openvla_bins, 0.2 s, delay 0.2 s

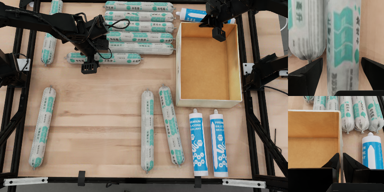R 217 -270 914, -63 17 75, 4 -97 25, 3. L -182 -150 960, 23 26 94, -1 96 -27, 59. Camera 915, 1 -25 -97

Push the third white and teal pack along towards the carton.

128 128 128 128 128 128 0 129 119 96 128 128 128 188
